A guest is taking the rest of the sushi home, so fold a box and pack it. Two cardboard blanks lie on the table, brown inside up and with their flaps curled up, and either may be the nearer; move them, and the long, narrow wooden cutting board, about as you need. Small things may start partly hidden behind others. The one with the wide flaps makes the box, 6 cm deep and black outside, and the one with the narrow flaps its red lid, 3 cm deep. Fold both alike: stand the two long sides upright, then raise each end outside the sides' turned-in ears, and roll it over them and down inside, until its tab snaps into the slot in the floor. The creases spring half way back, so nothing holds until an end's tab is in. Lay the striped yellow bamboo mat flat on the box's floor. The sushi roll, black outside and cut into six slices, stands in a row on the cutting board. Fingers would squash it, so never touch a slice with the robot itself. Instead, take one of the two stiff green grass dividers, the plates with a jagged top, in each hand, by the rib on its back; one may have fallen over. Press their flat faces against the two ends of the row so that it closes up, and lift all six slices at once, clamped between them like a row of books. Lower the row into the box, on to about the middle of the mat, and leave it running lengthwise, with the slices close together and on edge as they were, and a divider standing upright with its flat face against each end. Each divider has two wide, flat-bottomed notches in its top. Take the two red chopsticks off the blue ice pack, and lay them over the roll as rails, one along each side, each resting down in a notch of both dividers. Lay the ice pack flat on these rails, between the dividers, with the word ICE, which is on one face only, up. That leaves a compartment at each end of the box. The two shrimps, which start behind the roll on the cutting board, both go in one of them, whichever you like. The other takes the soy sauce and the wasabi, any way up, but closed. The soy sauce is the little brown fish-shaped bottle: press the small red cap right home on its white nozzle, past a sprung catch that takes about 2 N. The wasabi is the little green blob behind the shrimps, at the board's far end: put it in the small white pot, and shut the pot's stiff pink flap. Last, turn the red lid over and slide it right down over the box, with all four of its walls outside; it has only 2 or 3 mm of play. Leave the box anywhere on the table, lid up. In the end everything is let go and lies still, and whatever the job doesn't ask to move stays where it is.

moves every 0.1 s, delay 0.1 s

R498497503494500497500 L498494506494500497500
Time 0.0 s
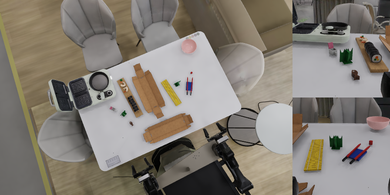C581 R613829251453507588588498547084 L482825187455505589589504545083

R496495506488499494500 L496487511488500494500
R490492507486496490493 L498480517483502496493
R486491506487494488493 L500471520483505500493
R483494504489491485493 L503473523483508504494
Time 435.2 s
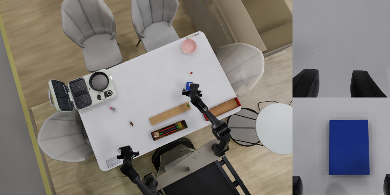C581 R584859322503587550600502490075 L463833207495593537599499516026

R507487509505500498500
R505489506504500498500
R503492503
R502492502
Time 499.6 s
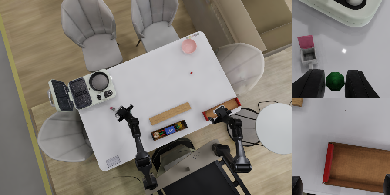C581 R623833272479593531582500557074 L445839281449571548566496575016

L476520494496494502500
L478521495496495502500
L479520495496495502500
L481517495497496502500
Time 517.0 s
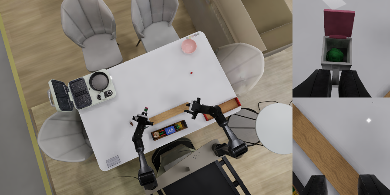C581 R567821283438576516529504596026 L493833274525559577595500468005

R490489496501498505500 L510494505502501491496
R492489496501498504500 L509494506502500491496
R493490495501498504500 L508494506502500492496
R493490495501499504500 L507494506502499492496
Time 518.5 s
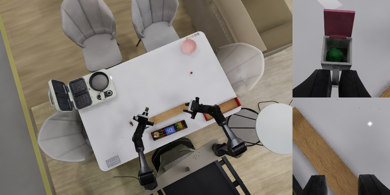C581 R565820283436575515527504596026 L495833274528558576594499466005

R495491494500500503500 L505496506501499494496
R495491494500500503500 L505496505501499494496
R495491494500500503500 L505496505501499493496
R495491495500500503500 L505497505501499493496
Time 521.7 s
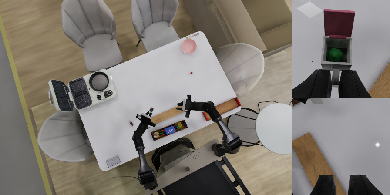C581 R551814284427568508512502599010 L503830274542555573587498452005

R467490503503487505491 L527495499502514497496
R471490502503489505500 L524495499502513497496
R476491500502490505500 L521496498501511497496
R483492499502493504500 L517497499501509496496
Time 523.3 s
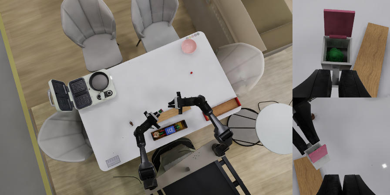C581 R535812287421562495492498600000 L518827272563553557565503424005

R500496499 L507497500499501495496
R500496499 L507497500499501495496
R500496499 L507497500499501494496
R500496500 L507497500499501494496
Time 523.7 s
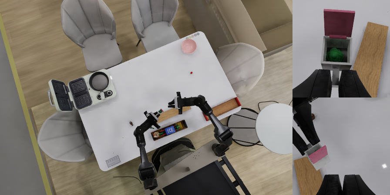C581 R535812287421561495492498600000 L518827272563553556565503424005

R501497500 L507497500499501494496
R501497499 L507497500500501494496
R501498500 L507497500500500494496
R501498500 L507497500500501495496
R501498500 L507497500499500494496
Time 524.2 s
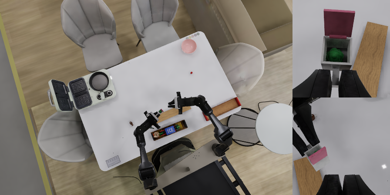C581 R534811287421561495492497600000 L518827272563553556565503424005

R501498500 L507497500499500494496
R501498499 L507497500499500494496
R501498500 L507497500499500494496
L507497500499500494496
L507497500499500494496
R501498500 L506498500499500495496
L505499500499501496496
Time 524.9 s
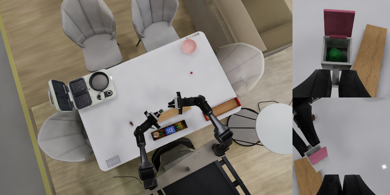C581 R534811287421561495491497600000 L518827272564552556565502424005

L503501499
L502501499
hold
hold
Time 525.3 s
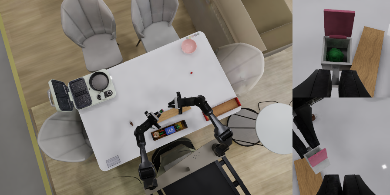C581 R534811286421561495491497600000 L519827272566551556564500424005

hold
hold
hold
hold
hold
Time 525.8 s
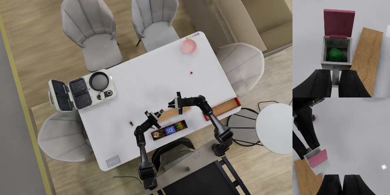C581 R534811286421561495491497600000 L520827272566550555564499423005

R494504495
R488508490499499499500
R483512487
R480515486498499499500
R482517489
R484517491
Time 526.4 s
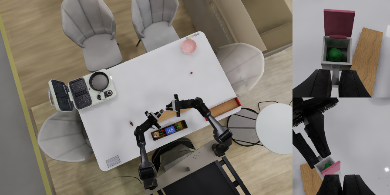C581 R530812281421561492488497599000 L520827272566550555564499423005

R487516494
R489514496
R490513497
R490513498
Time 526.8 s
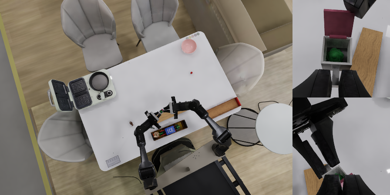C581 R526814278421561491487498599000 L520827272566550555564499423005

R491514498
R491515498
R492516498
R493516499499501498500
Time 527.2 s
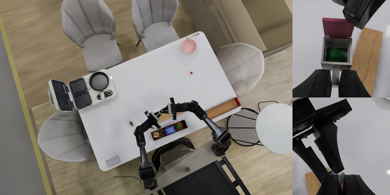C581 R524814276421560492488498599000 L520827272566551555564499423005

R493517500499502497500
R494518500499502498500
R494519500
R495519501
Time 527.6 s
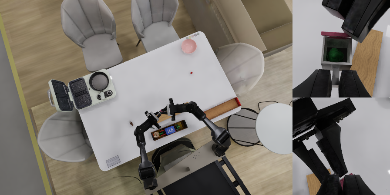C581 R522817275421561491488498599000 L520827272566551555564499423005

R495517501
R495516500
R496515501
R496513501
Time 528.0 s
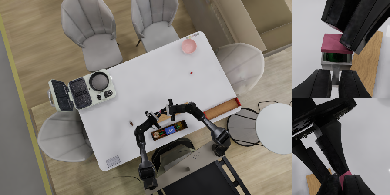C581 R522819275421561492489499599000 L520827272566550555564499423005

R497512501
R497511501
R498503501
R498496501
R502490504
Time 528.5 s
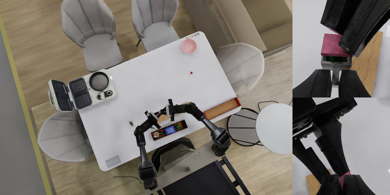C581 R521819275421561492489499599000 L520827272566550555564499423005

R507487506
R514489512501501498500
R519492517
R520494520501502498500
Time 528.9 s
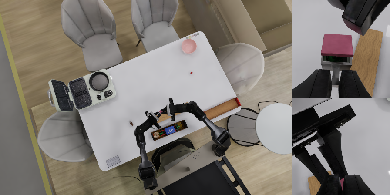C581 R522813275421560491488498599000 L520827272566550555564499423005

R515496515
R512497511501502499500
R511498510
R511497510
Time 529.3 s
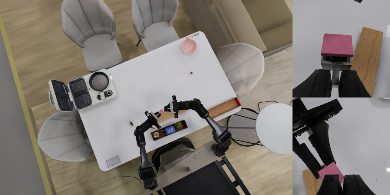C581 R527811280421561492489499599000 L520827272566550555564499423005

R510496510
R509496509502501500500
R508497508
R508498508
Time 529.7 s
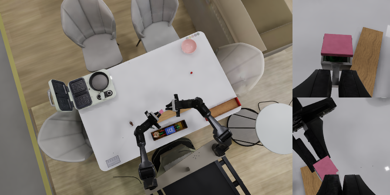C581 R530810282421561494491498600000 L520827272566550555564499423005

R507498507
R505498506
R503499504
R502500503
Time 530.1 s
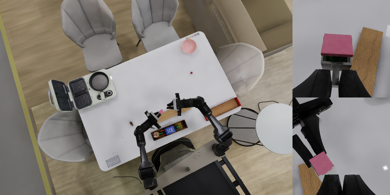C581 R532809284421561494491498600000 L520827272566550555564499423005

R501500503
R501501503
R501501503
R501501503
R501501503
R501501503
R501501502
R500501502
R500501502
R500501502
R492506495
R483511488499500499500
R476516483
R473518480498499499500
R481517487
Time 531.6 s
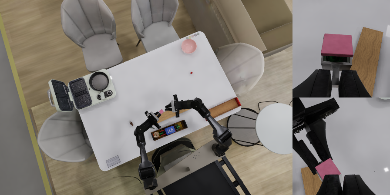C581 R528810280421561493489497599000 L520827272566550555564499423005

R484517491
R485519493
R487517494
R489518496
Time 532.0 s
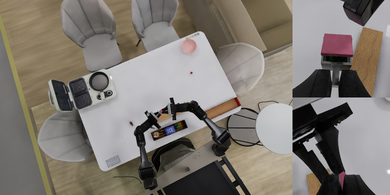C581 R523813276421561492488498599000 L520827272566550555564499423005

R491518497
R493515499
R495515500
R496515501
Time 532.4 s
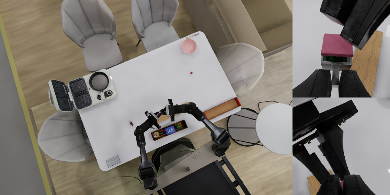C581 R521816274421561492488498599000 L520827272566550555564499423005

R497516501
R498516501
R498515502
R498515502
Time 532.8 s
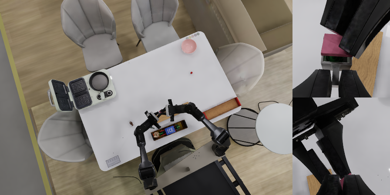C581 R521819274421561492489499599000 L520827272566550555564499423005

R498513502
R499512502
R499511502
R499511502
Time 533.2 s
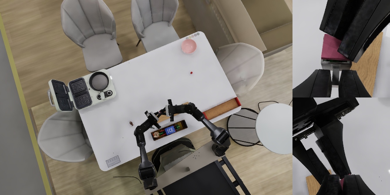C581 R521820274421560492489499599000 L520827272566550555564499423005

R499510502
R500510502
R499510502
R499510502
R500510502
R500510502
R499510502
R500510502
R500510502
R500510502502498498500
R500511502505496498500
R499511502507495498500
R499510502508494499500
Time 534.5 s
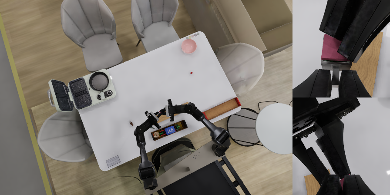C581 R521820274421560492487496599000 L520827272566550555564499423005

R500510503508494499500
R500510503508494499500
R500509503508494499500
R499508502508494499500
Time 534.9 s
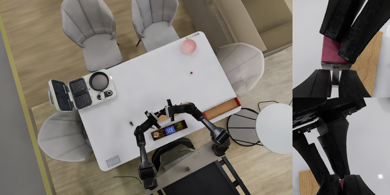C581 R521820274421561492480488597000 L520827272566550555564499423005

R499508502506496499500
R499508501503498498500
R499507502
R500507502
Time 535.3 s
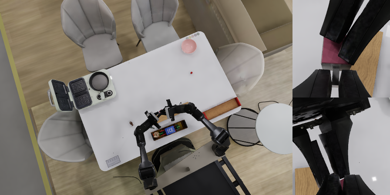C581 R520821274421561492476481595000 L520827272566550555564499423005

R500507502
R500507502
R500507502
R500507502
R501507502
R501508502
R500507501
R500507501
R500507501
R500500501
R500492501
R501486500
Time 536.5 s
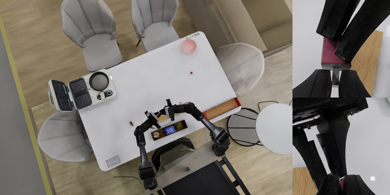C581 R520820275421561492476480595000 L520827272566550555564499423005

R502481499
R512479507500501500500
R522479515
R519486514
